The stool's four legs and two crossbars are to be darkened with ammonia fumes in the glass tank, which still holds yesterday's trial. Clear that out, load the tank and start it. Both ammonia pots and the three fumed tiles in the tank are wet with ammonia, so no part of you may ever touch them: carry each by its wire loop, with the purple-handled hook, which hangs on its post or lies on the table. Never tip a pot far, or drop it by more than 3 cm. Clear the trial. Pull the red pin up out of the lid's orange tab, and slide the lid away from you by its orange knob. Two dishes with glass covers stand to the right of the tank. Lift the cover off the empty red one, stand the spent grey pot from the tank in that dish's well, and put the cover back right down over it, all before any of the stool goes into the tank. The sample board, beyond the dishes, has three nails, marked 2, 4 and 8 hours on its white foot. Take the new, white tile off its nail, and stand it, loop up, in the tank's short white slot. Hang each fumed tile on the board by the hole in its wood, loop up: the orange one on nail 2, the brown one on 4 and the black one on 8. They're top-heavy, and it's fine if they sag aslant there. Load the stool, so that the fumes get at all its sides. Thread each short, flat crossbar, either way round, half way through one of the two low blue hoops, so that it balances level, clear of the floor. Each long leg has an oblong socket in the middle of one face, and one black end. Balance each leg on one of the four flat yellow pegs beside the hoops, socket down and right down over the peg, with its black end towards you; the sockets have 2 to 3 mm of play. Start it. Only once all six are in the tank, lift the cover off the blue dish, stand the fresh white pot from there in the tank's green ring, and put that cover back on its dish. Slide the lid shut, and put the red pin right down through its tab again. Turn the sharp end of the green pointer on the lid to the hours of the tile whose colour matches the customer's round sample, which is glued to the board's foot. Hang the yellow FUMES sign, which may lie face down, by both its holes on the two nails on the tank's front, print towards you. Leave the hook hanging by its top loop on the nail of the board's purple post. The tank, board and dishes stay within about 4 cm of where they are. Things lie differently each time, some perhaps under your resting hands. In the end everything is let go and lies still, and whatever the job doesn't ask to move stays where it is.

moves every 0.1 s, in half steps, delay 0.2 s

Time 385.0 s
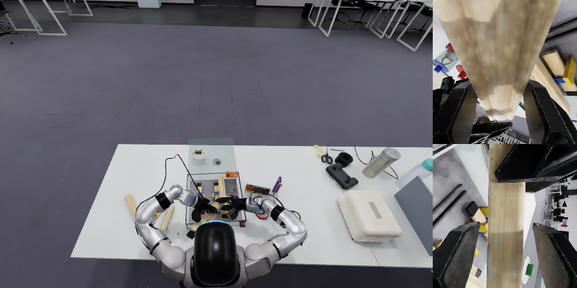C549 R507723343410540515466411532042e579690305 L504723336558581505431546556034e440686315

R518492497
R534486495
R538484493
R521488494
R517490496
R517492496
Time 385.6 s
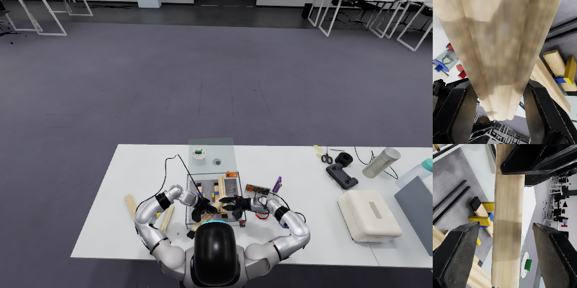C549 R512721342410541515465411530042e580688303 L504723335559581505431546556034e440686315

R520492496
R517494496
R515492497
R515492497
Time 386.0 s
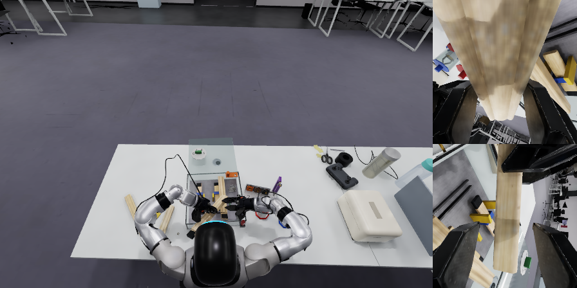C549 R515719341410541515465411530042e581687301 L504723335559581505431546556034e440686315

R517494499
R513496498
R507498498
hold
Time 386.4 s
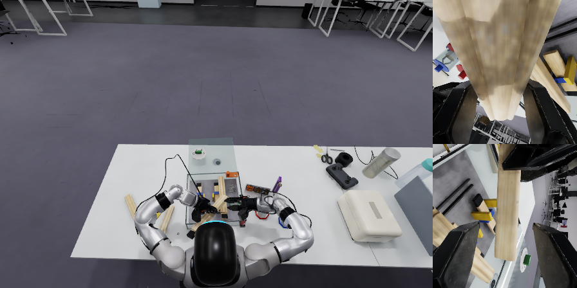C549 R517718341410541514465411530042e581686300 L504723335559581505431546556034e440686315

hold
hold
R504508501503496490538 L499510528502486507490
R507516501512490476538 L500518558505474515490
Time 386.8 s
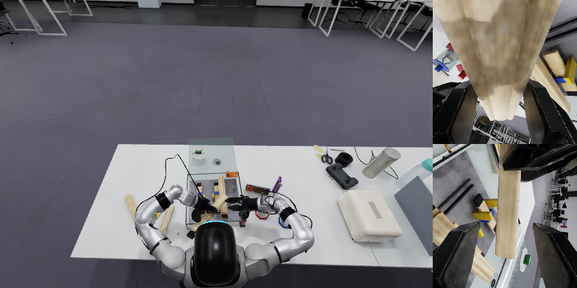C549 R518718341410541514465411530042e582686300 L504723335559581505431546556034e440686315

R507522501517486467523 L501524579507468519490
R507524498519484466505 L497522587507466519490
R504518498514488475500 L494518571505474515490
R504520498515488473500 L492518574510472516490
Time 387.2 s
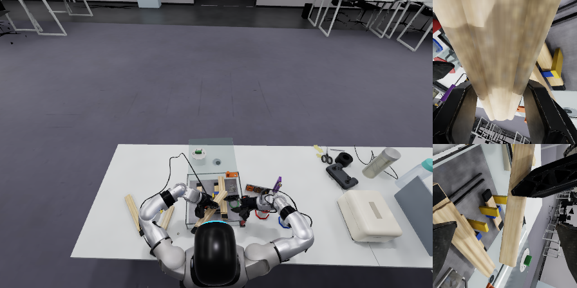C549 R519720341415551513452415522079e581685300 L505726344551585514422539548034e444686318

R506522500515486470500 L492522580510470519490
R503518500512488476500 L492516564510476516490
R506518500514488475500 L487516565508474518490
R506522500516486469500 L487520568512470520490
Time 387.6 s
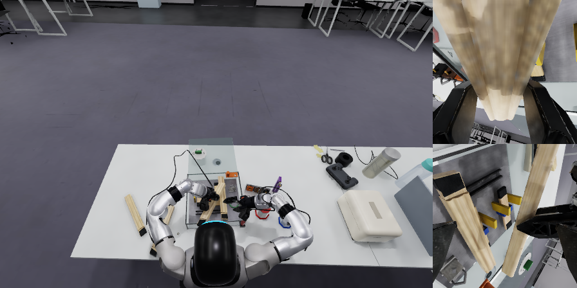C549 R520723341423563512438423511079e581684301 L505730355541588523412531536034e451686321

R507524501521484463500 L488524569512464523490
R507526501521482463500 L482526564513462524490
R510526501521482463500 L481522550513462524490
R509524502522482461500 L482520540515462526490
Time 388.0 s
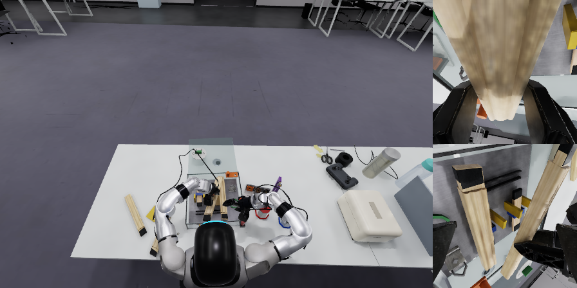C549 R521726340435575512424435497079e580683303 L505734364526591532404520521034e458687324

R509524502522484461500 L482514527513462524490
R509524502522484461500 L483512520510462525490
R510524501519484466500 L485518514508476518490
R509522502515486470500 L491524508505488510490
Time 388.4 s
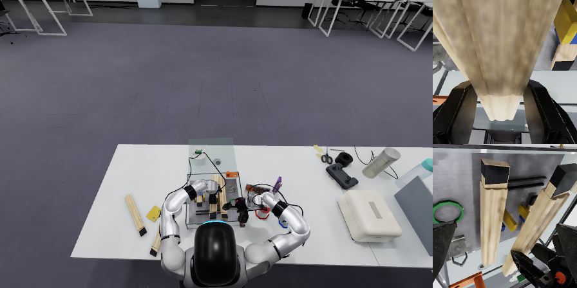C549 R523730340452586517413455481079e578683305 L504738370506591541400506501034e464689325

R509518502512490476500 L488524508505496507490
R506512502510494482500 L492516509506498505490
R506514502513492479500 L495508509505500504490
R506516502515488473500 L495500509
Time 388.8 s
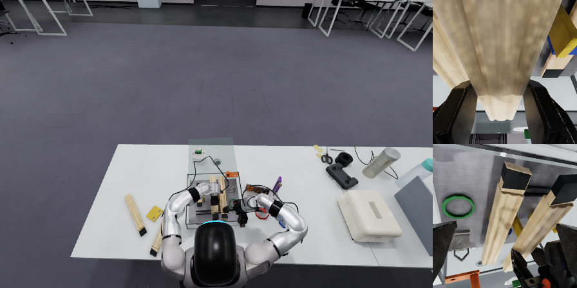C549 R524733340465591521409471471079e577683308 L503743370499591542400502493034e466691326

R507516504514488475500 L494498508505500504490
R507516504514490475500 L495498506505502504490
R510518503515488473500 L495496506505502504490
R507516504516488475500 L495496506505502504490
